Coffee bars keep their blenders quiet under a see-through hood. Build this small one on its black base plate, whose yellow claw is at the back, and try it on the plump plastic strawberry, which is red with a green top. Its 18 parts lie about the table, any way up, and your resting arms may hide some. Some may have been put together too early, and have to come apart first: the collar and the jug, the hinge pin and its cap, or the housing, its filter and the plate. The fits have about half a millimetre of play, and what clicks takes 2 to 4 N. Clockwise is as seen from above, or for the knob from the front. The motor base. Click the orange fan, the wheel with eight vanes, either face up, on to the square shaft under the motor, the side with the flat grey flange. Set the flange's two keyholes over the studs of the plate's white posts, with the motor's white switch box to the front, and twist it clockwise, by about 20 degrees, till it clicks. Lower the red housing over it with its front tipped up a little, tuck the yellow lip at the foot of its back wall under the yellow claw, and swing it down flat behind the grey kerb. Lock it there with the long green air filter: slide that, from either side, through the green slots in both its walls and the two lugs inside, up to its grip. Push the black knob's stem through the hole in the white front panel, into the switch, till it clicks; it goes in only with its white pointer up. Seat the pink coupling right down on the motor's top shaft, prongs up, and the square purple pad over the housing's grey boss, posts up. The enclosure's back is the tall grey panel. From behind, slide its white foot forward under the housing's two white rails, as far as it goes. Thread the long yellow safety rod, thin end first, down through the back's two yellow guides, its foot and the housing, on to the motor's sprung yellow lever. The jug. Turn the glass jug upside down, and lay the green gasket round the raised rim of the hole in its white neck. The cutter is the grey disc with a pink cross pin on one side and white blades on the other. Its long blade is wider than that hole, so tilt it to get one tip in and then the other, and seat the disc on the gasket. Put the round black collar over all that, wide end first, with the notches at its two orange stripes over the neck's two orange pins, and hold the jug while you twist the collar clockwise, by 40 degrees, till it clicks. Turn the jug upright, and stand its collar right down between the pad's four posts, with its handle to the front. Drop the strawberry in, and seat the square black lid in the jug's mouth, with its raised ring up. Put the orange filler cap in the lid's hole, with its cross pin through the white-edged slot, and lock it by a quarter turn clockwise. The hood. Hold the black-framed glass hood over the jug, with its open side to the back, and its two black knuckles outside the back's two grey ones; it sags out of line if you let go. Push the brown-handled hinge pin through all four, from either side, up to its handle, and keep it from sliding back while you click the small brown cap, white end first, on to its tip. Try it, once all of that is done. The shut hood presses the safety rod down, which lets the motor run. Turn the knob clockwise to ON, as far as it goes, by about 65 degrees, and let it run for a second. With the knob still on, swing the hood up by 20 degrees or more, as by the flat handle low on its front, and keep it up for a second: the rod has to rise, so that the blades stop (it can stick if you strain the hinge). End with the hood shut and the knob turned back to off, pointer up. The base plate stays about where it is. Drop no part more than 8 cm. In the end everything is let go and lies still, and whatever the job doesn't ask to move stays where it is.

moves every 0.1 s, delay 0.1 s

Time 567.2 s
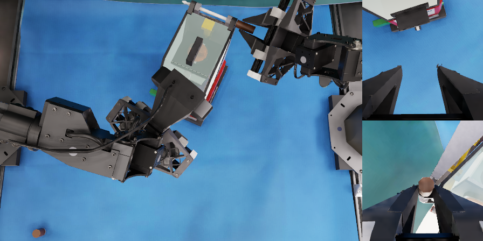C577 R530632325449562560466549420013 L494646279518591537578510438034

L482516479494505506500
L478519477493505507500
L475523472491507509500
L481515480493505507500
L479515480493504507500
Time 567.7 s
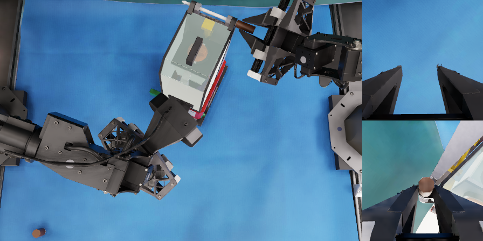C577 R530632325449562560466549420013 L487654269510596527571512430034

L475517478493504508500
L470521473491506509500
L477514480493504506500
L476513481493504507500
L472515479492504508500
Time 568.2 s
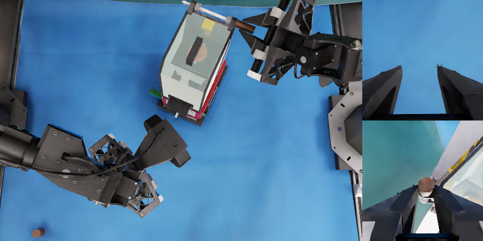C577 R530632325449562560466549420013 L479662261501599517564512424034

L467519474491505510500
L475513480494503507500
L474512482494503507500
L469514480492503508500
L464516477491504510500
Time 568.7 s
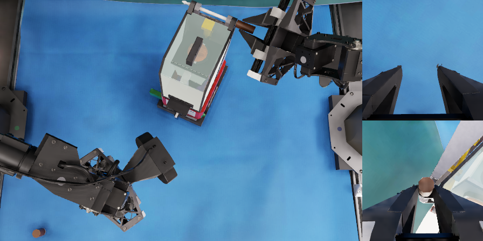C577 R530632325449562560466549420013 L469668253491599507558512419034

L473511483494502507500
L472510483493502507500
L467511481492502509500
L461513478491503510500
L470510484494502508500
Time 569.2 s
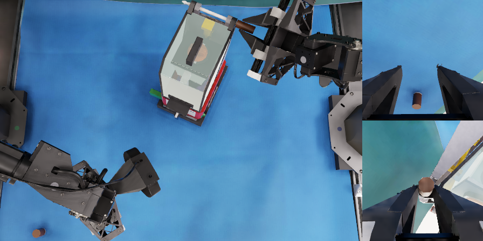C577 R530632325449562560466549420013 L458673245479598498553509416034

L469509485493501508500
L464510484492501510500
L459511481491501511500
L469508485494501508500
L470506488495500507500
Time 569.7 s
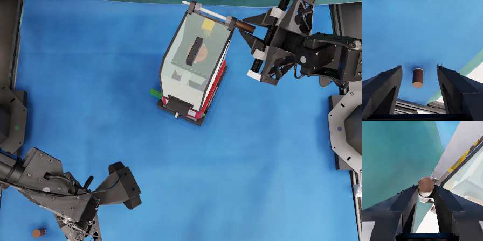C577 R530632325449562560466549420013 L445678238468594489549506413034

L470506489494500508500
L469506489494500508500
L472506490495500507500
L477504492496499506500
L480503494497499506500
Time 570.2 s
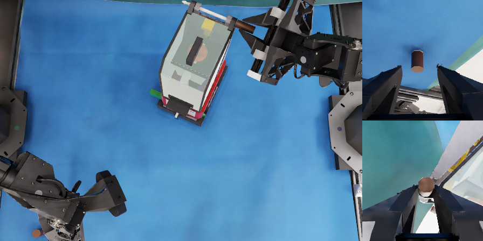C577 R530632325449562560466549420013 L436680233460590483547504412034

L482503496498499505500
L483503497498499505500
L484502496498499504500
L484502496498499504500
L484502496498499504500
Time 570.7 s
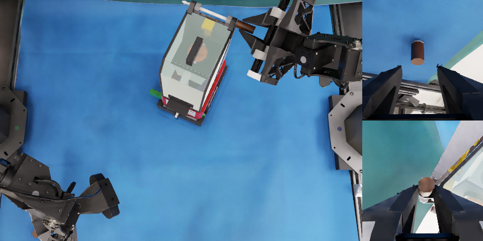C577 R530632325449562560466549420013 L432681232457588480547503412034

L486502497498499504500
L489501499499499503500
L491501500
L492500500
L492501500
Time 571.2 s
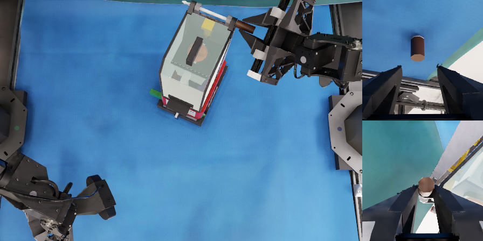C577 R530632325449562560466549420013 L430681231455587479547502412034

L492501500
L494500499
L496500500
hold
hold
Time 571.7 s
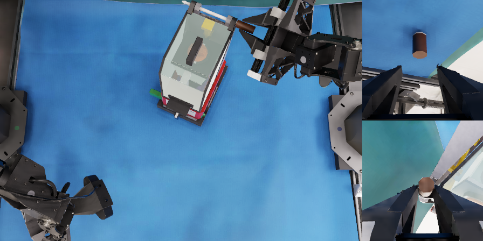C577 R530632325449562560466550420013 L428681231454586478547503412034

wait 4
L497507499500493501500
L493513497500485501500
L492517496500481500500
L493517496499481500500
L495512497499487500500
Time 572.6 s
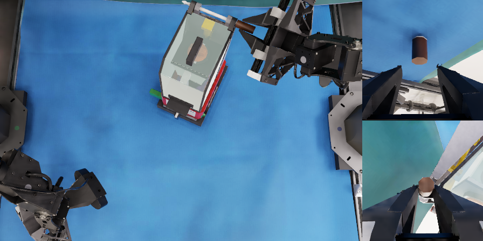C577 R530632325449562560466550420013 L425686230457586471561503421034

L496510498500491500500
L496510497500493500500
L496510497500494500500
L497509498500495500500
L497509498
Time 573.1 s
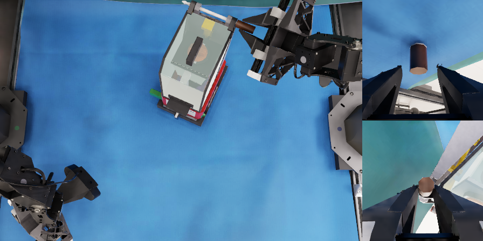C577 R530632325449562560466550420013 L423690229462585464571502430034

L496510498
L495511498
L496510499
L498507499
L499505500
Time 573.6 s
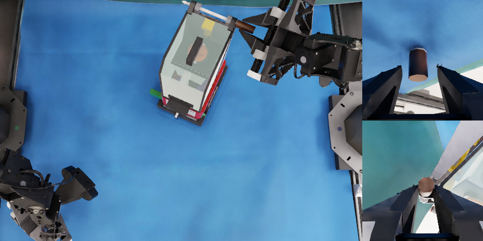C577 R530632325449562560466550420013 L422692228463585463573502432034

L499504501
L499503501
L499503501
L499503501
L499503501
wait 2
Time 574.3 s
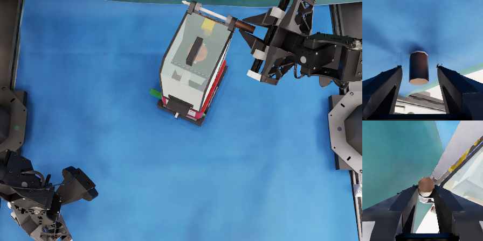C577 R530632325449562560466550420013 L422693228463585464573502431034

hold
hold
L500500500500500500465
L500500500500500500465
L500500500500500500479
L500500500500500500482
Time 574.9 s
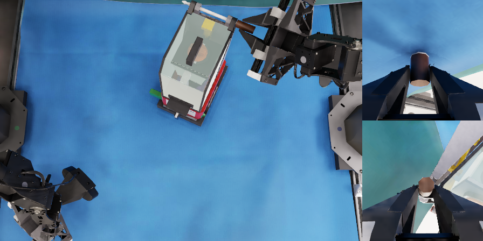C577 R530632325449562560466550420013 L422693228463585464573503431018

L500500500500500500482
L500500500500500500482
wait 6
L507487506501501496490
L513475512501503493490
L523476520501504488490
L532484526501504484490
L533491525501503485490
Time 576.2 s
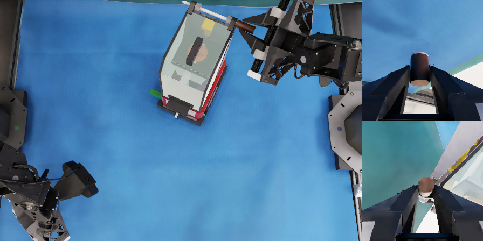C577 R530632325449562560466550420013 L425688232468589467569498427018

L531493527502503485490
L530493530503504484490
L527494528503503485490
L527493530504504485490
L526493533505504485490
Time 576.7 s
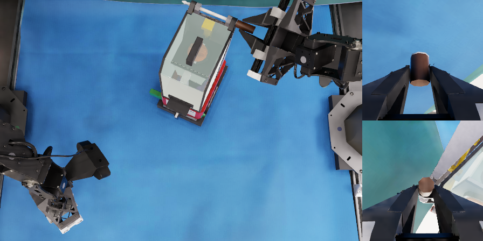C577 R530632325449562560466550420013 L437685244486595472562486422018

L525492531504504486490
L525491533505504486490
L525490535507504485490
L523490532506504486490
L521490534507504487490
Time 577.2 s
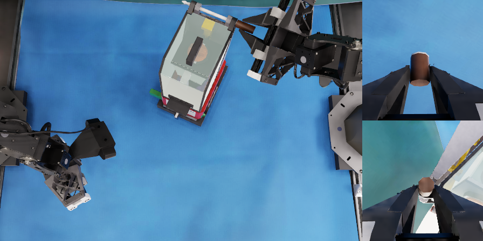C577 R530632325449562560466550420013 L446682257504598480552481417018

L521488536508504486490
L520489534508504487490
L519487535509504487490
L519486537510504487490
L517486534509504488490
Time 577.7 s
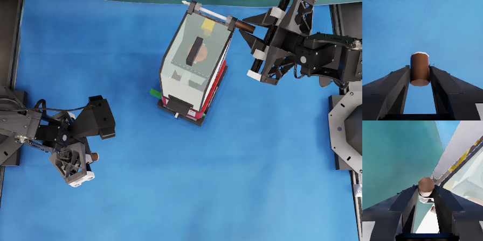C577 R530632325449562560466550420013 L453678271521597490541482411018

L515485536511504488490
L515484538512504488490
L513485534511504489490
L512484535512504489490
L511481538513504489490
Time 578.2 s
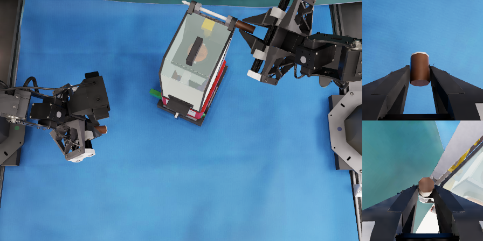C577 R530632325449562560466550420013 L458673285536593503532491406018

L509482534511503490490
L507482535513503491490
L507480537515504491490
L506482532513503492490
L507479535514504491490
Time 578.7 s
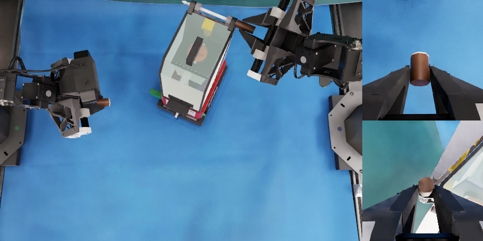C577 R530632325449562560466550420013 L460666299548586517525505403018

L508476538517505490490
L513472541519506489490
L517471539520506489490
L524471535519508489490
L530470532519509489490
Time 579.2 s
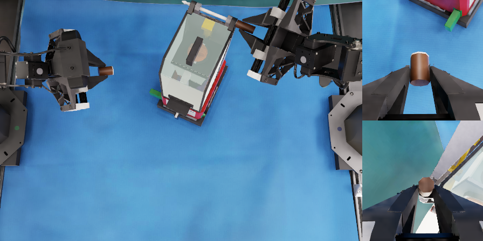C577 R530632325449562560466550420013 L464657314561573532517528405018

L534469531519510489490
L535469529519510489490
L534468527518511489490
L533469526519512490490
L531470525518511490490
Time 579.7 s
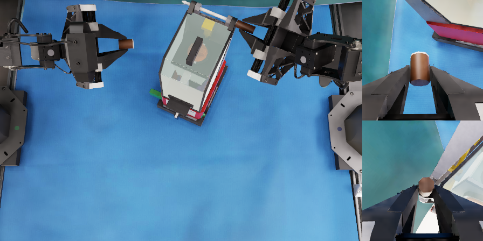C577 R530632325449562560466550420013 L476648325575554538505552415018

L530470524518511490490
L528471522518512490490
L526472520518512491490
L523475519518513492490
L521476517517512492490
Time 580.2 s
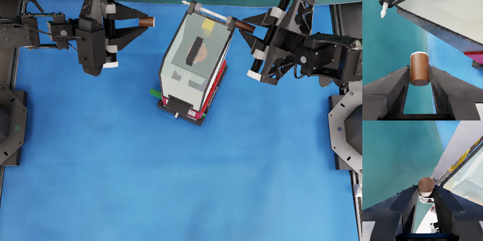C577 R530632325449562560466550420013 L487640332587536534496573432018

L514481513512508494490
L512482512511508494490
L512483512511509494490
L511484512510508494490
L509485512510508494490
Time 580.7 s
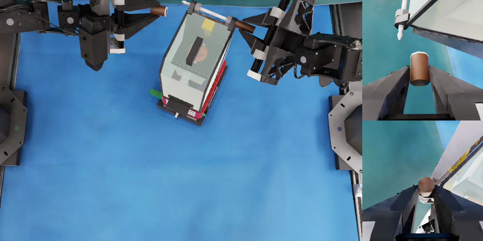C577 R530632325449562560466550420013 L492637336593525525491585448018

L509486510511508495490
L508485511511508494490
L506486509507506495490
L505487509509508495490
L505489510512511494490
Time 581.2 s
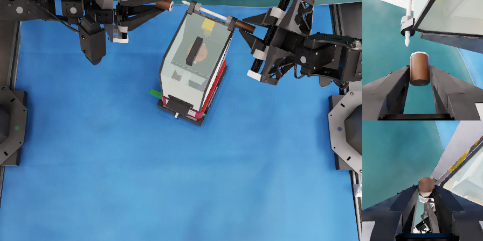C577 R530632325449562560466550420013 L495635338597519516488592463018

L504489510509508495490
L502489508504503496490
L502489506501501497490
L502489505
L501489506500499497490
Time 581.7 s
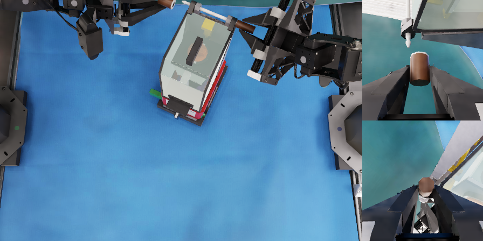C577 R530632325449562560466550420013 L496635339599515508487595473018

L501489507500499497490
L500492505
L500493503
L500497501
hold
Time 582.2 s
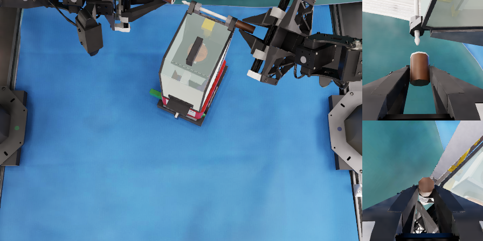C577 R530632325449562560466550420013 L496633341599513508489596473018

hold
hold
L503499499
L506499498
L507500497
L505502496
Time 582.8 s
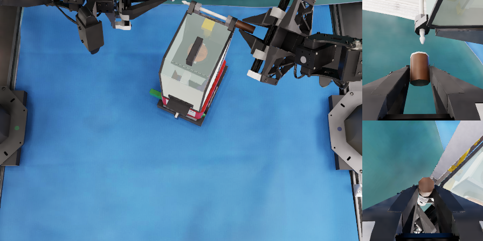C577 R530632325449562560466550420013 L497632341599512509491596473018

L504502495
L503503496
L503503496
L503503496
L502502497
L501501498
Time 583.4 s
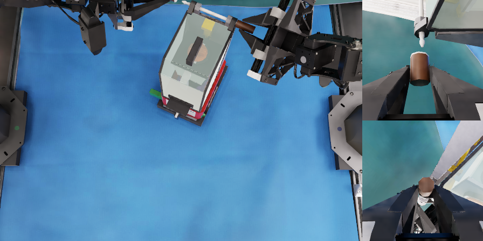C577 R530632325449562560466550420013 L498632341599513509490596472018

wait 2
L502500499
L503501498
L505501498
L505500498
L503500499
